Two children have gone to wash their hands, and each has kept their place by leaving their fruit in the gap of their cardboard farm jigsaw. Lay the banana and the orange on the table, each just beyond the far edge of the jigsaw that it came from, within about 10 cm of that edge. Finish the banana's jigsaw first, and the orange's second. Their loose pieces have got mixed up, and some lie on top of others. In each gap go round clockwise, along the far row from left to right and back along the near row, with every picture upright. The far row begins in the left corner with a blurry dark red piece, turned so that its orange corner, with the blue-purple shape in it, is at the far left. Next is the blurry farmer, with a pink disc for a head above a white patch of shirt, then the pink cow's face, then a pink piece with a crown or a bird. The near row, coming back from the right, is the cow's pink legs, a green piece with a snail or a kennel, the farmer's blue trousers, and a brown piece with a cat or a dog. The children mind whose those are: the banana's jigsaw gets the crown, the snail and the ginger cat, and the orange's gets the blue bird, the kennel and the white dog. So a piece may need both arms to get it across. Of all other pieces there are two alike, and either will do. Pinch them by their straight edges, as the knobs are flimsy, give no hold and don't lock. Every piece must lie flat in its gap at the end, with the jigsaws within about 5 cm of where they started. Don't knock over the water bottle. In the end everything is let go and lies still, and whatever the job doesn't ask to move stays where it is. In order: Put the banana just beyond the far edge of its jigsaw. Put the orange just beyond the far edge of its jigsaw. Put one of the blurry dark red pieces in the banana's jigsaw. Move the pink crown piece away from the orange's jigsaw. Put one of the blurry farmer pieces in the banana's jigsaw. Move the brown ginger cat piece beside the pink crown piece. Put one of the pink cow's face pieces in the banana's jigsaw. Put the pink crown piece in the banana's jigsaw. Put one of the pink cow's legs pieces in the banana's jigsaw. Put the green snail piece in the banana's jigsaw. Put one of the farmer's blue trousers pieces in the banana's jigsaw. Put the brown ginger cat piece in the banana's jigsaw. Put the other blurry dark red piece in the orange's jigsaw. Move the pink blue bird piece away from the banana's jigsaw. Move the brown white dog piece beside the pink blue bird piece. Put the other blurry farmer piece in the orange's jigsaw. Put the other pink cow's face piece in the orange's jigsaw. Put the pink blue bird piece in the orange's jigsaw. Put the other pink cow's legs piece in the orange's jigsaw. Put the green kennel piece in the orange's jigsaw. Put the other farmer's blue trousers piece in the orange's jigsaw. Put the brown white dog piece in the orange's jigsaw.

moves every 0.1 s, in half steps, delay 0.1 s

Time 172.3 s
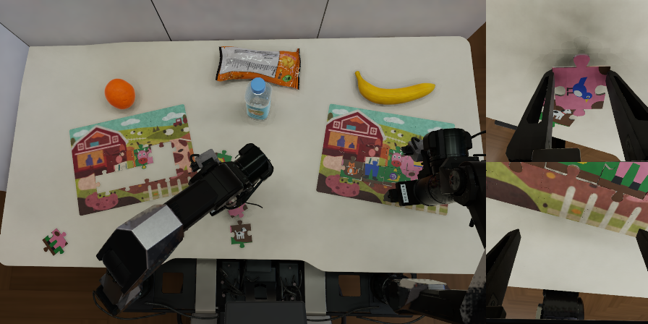C578 R586698272500600500599500511097 L485705271500600499584501555044

L441494535502464498500
L441494535500464500500
L441494535500464500500
L443496533500466500500
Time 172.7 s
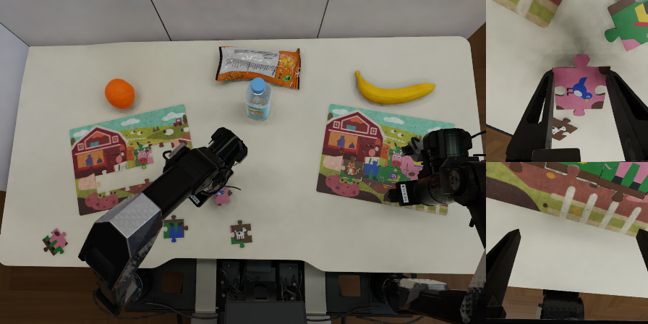C578 R586698272500600500599500511097 L476705277500600499570500571044

L443496533502464500500
L443496535502464500500
L441496533500466500500
L441496533500464500500
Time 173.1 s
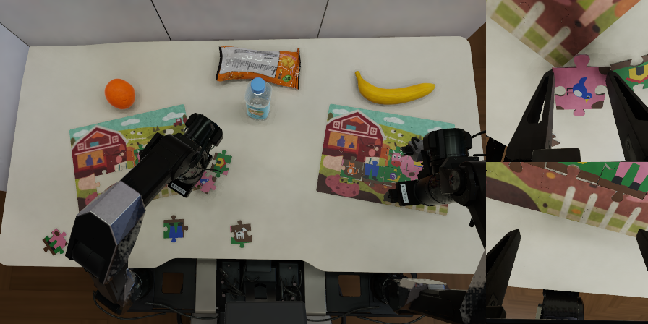C578 R586698272500600500599500511097 L466705283500600499552500585044

L441498533500464500500
L441498533500464500500
L441498533500464500500
L441500533500464502500
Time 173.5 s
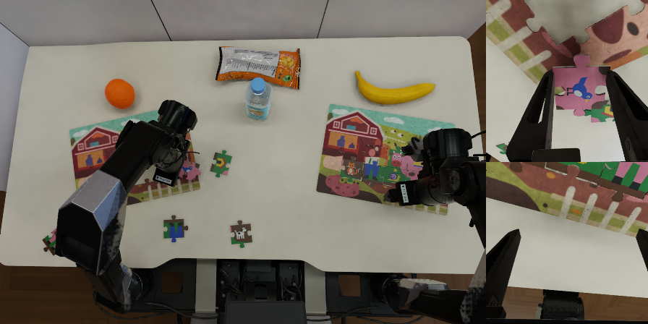C578 R586698272500600500599500511097 L454705290501600500527500596044

L441500533500464502500
L445502531500466500500
L450504526498470500500
L463504519498478500500
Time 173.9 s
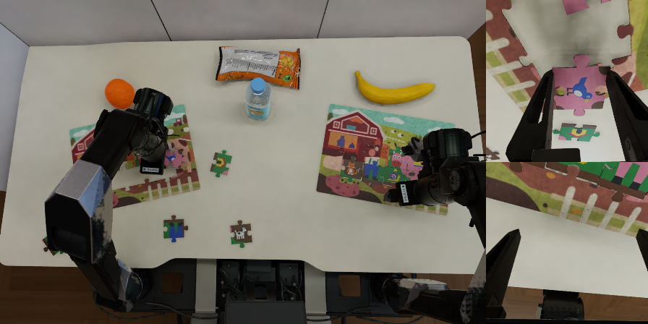C578 R586698272500600500599500511097 L445705295501600500507500600044

L470506516498478500500
L476508513500476500500
L477508510500478500500
L485504507500488500500
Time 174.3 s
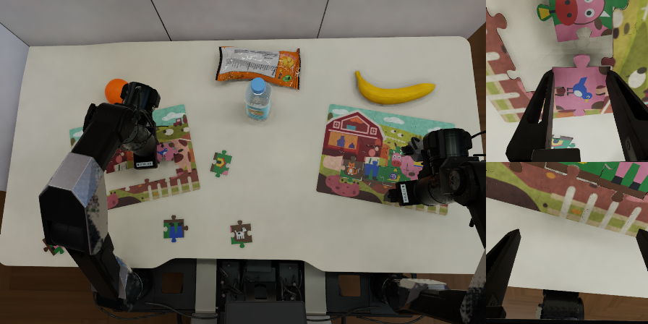C578 R586698272500600500599500511097 L439706299501600500491500600044

L491508504498490500500
L494512501500486500500
L494514501500484500500
L494514499500490502500
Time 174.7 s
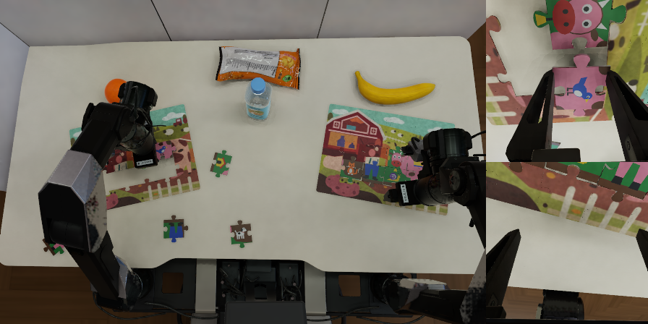C578 R586698272500600500599500511097 L438708300501600500480500598044

L494512501
L496508501
hold
hold
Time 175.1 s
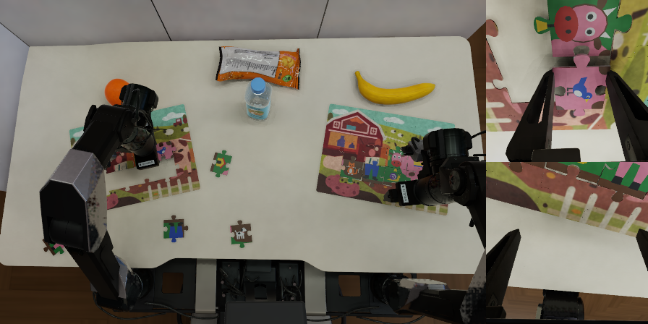C578 R586698272500600500599500511097 L438710300500600500478500598044

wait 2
L498502500500500500507
L498506500
L498508500
L498508500
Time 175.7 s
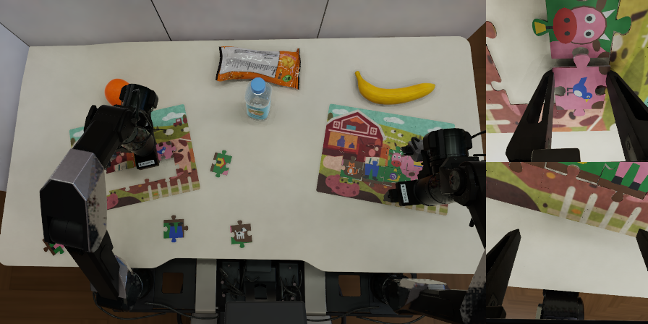C578 R586698272500600500599500511097 L437710300500600501478499597044

L500506500
hold
hold
hold
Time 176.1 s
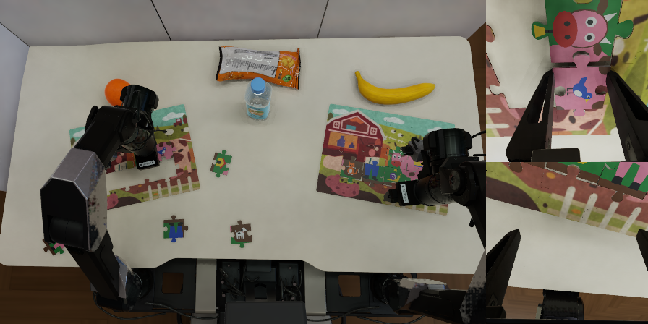C578 R586698272500600500599500511097 L437712300500600500478500597044

L500500500500500500514
L500500500500500500509
hold
hold
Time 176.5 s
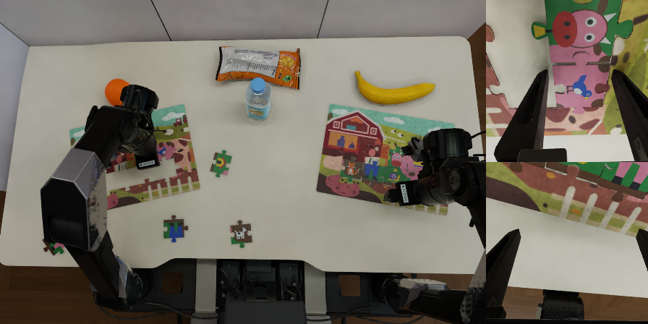C578 R586698272500600500599500511097 L437712300500600500478500597053

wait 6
L486478488500510500500
L473456476500518500500
L455454464500522500500
L445466457502524500500
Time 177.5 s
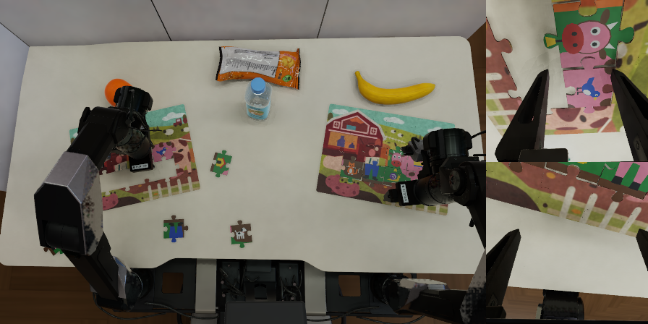C578 R586698272500600500599500511097 L434708297500600499487501599053

L462482468502512500500
L464488470502512500500
L461492466502524500500
L450494458500524500500
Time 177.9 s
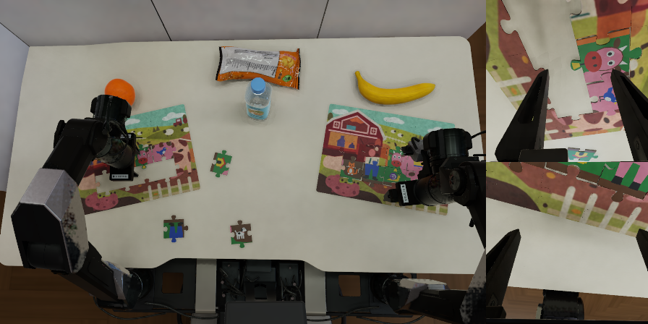C578 R586698272500600500599500511097 L426705290500600499502501600053

L450492460502524500500
L450494460502524500500
L450494458502524502500
L450494458502524502500
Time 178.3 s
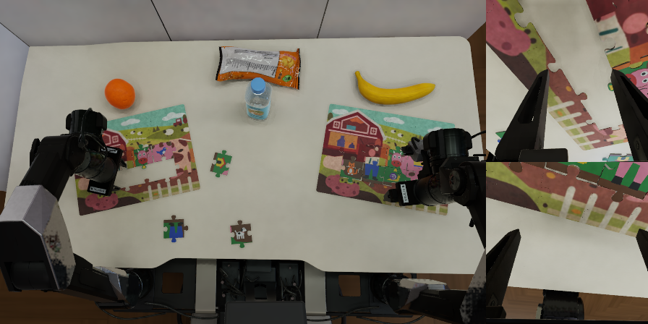C578 R586698272500600500599500511097 L417705283501600499522501597053

L452494460502524500500
L452494460502522500500
L450496460502522500500
L450496460502524502500
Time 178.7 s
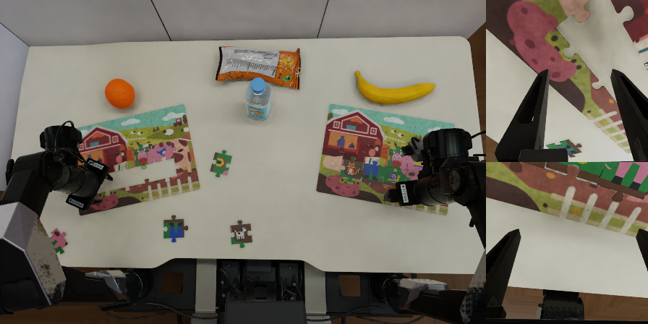C578 R586698272500600500599500511097 L409705276501600499539501592053

L450496458502524502500
L452496458502524500500
L452496458502522500500
L452496460502522502500
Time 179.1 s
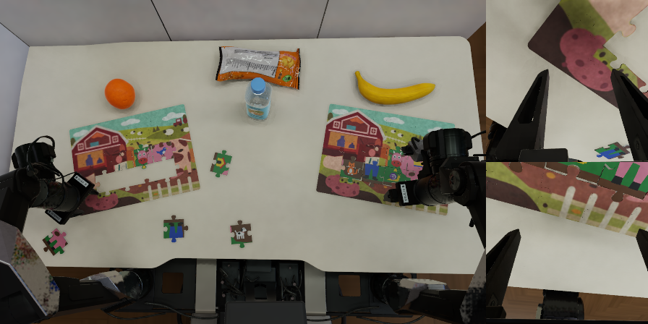C578 R586698272500600500599500511097 L399705267501600499559500581053

L452496460500522502500
L452496460500522502500
L452498458500522500500
L451498456500510500500
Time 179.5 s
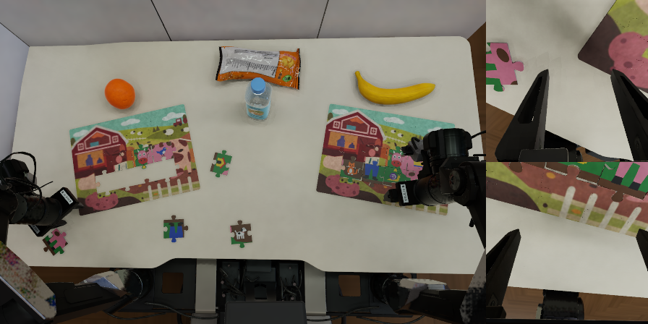C578 R586698272500600500599500511097 L390705260501600499574500568053

L451500456
L454502460
L459502467
L471502475
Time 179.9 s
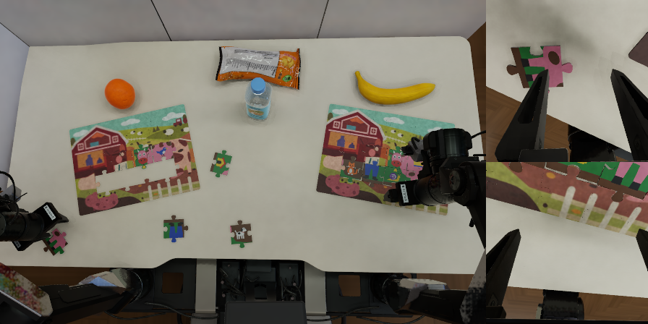C578 R586698272500600500599500511097 L381705252501600500576500565053

L478506482
L481508483
L483508485
L488504490
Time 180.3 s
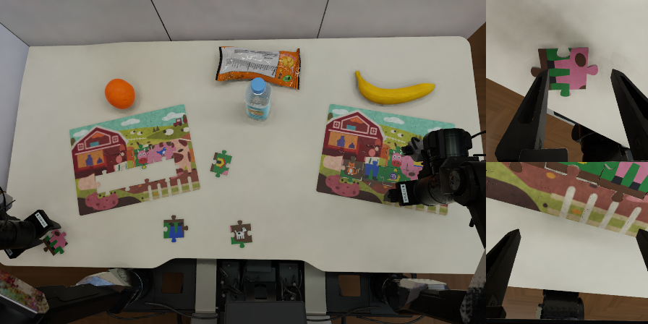C578 R586698272500600500599500511097 L377706249500600500575500566053

L493506493
L493510495
L495512495
L497514496
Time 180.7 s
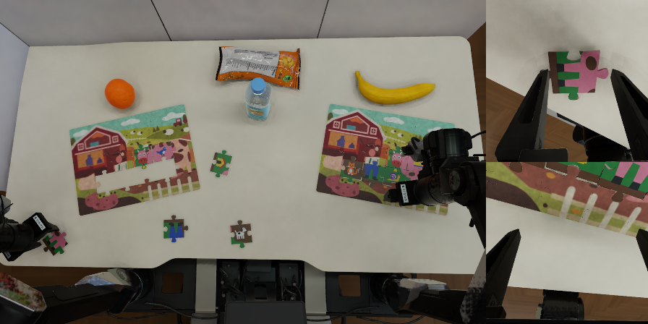C578 R586698272500600500599500511097 L375707248500600500575500566053

L498514498
L500508498
hold
hold
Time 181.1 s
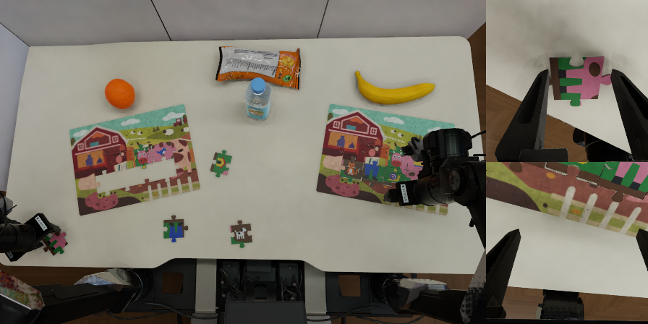C578 R586698272500600500599500511097 L375709247501600500575500566053

hold
L498506498
L496512499
L496510499
L498512500
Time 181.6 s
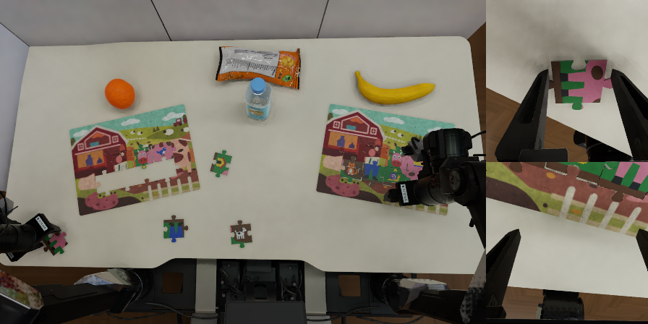C578 R586698272500600500599500511097 L374711247500600500575500566053

L500514500
L502512500
L502506500500500500485
L500504500500500500485
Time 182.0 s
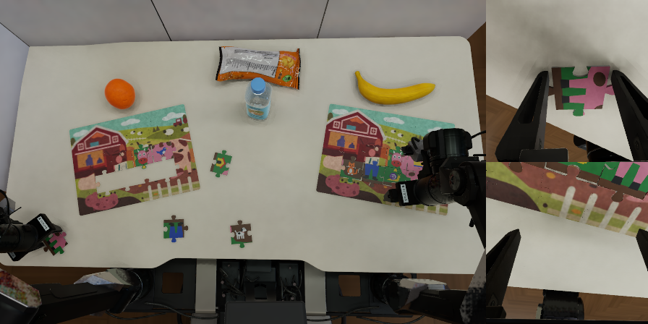C578 R586698272500600500599500511097 L374712247500600500575500566050

L502504498500500498491
L502504498500500498495
L502504498500500498495
L502504498500500498495
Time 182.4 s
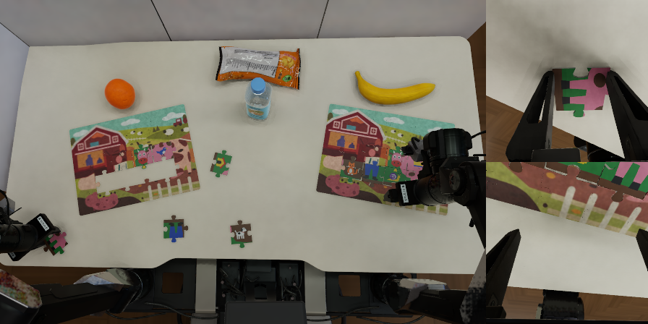C578 R586698272500600500599500511097 L374712247500600501575500566044

L502504498500500498505
L502504498
L502504498
L502504498
L502492498
L502478498
L525464514500488498500
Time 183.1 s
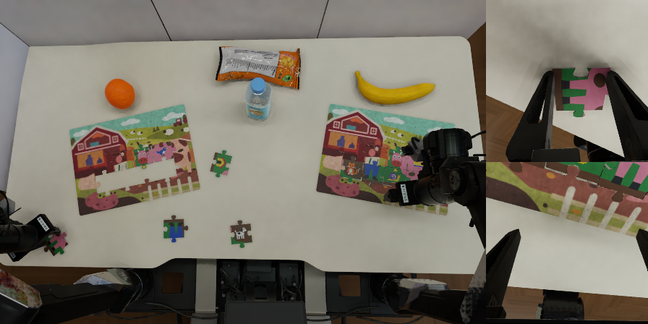C578 R586698272500600500599500511097 L374712247501600500575499566044

L544456530500474502500
L561466542500474502500
L563478543502476502500
L562488539502476500500
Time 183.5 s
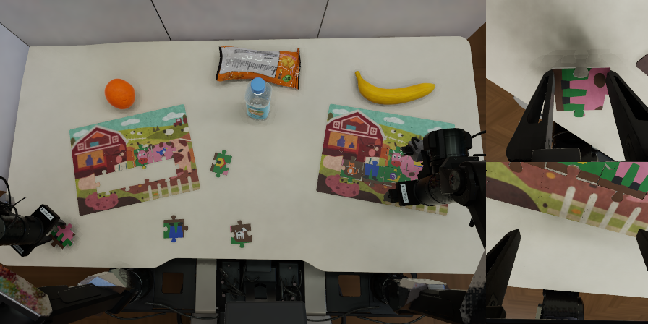C578 R586698272500600500599500511097 L382706252501600500560500580044

L559492536500476500500
L557496534500474500500
L559498534500474500500
L559498534500476500500
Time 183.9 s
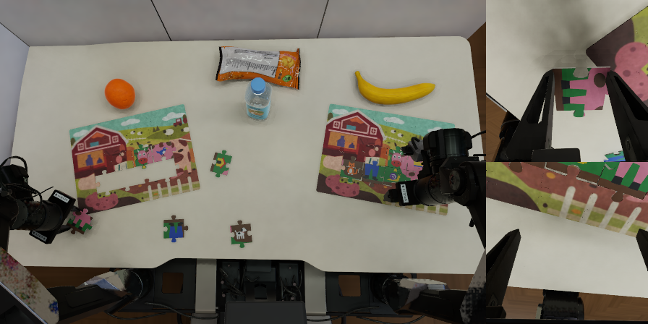C578 R587698272500600500599500511097 L392705259500600500541500591044

L557498534502476500500
L557498534502476498500
L557498534500474498500
L557500534500474498500
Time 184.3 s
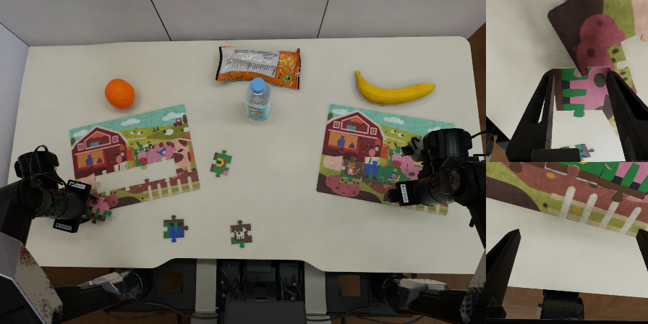C578 R587698272500600500599500511097 L403704265500600500520500598044

L557500534500476498500
L557500534500476500500
L557500534498474500500
L557500532498474498500
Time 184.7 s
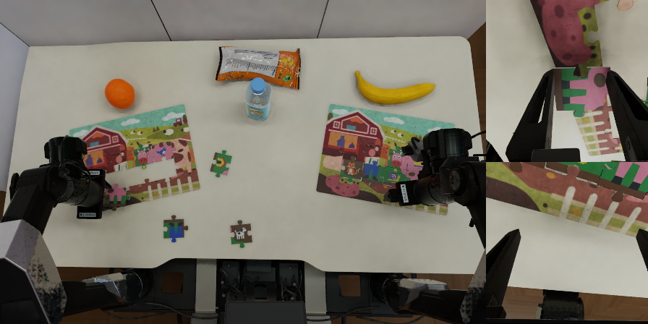C578 R587698272500600500599500511097 L412704271500600501501499600044

L557500534498474498500
L557502532500480498500
L557502532500486500500
L557502532498494500500
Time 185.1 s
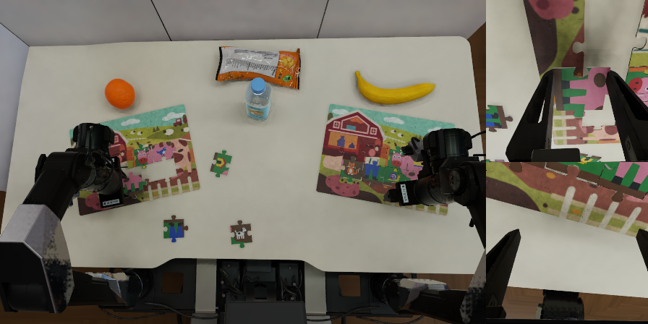C578 R587698272500600500599500511097 L422704277500600500480500598044

L559502534
L554506531
L547508526
L534506518
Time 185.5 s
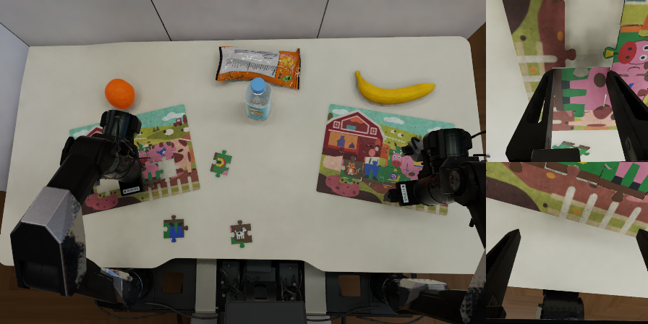C578 R587698272500600500599500511097 L433705285500600500477500597044

L529508513
L525508512
L522508510
L516506507
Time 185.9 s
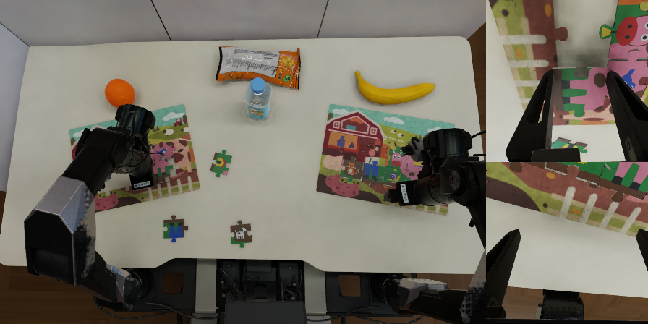C578 R587698272500600500599500511097 L437706287499600500477500597044

L511508502
L509512502
L507514503
L506516499
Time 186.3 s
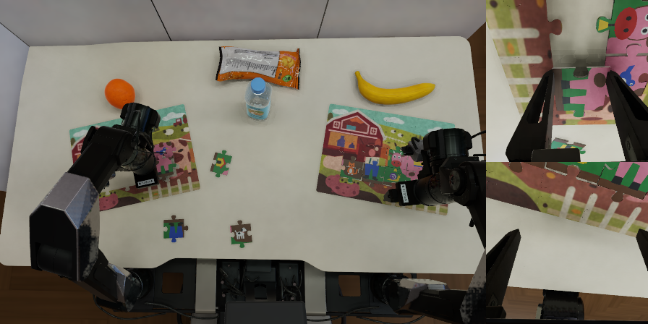C578 R587698272500600500599500511097 L439708289500600500478500597044

L504514497
L504508497
L504504499
L504502499
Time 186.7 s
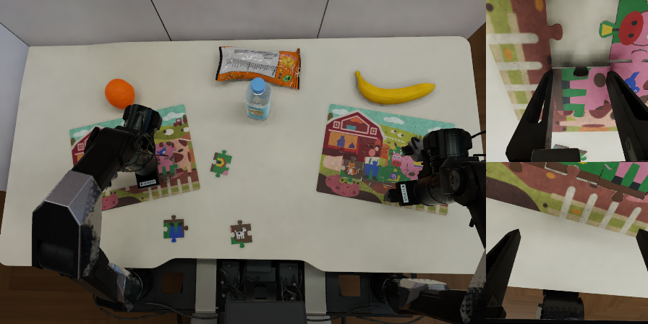C578 R587698272500600500599500511097 L439710288499600500478500597044

L504500499
hold
L504500499
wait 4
L502502500500500500507
L502506500
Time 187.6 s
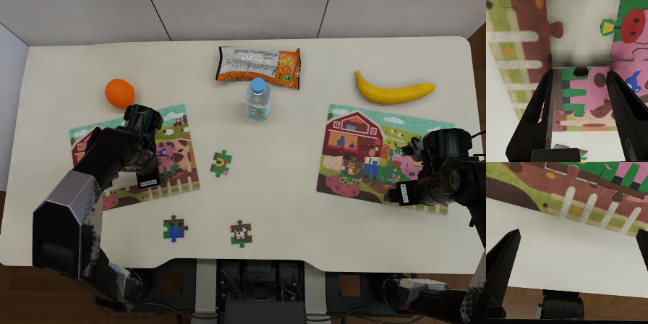C578 R587698272500600500599500511097 L439710288500600500478500598044

L502508502
L500510500
L500506500
hold
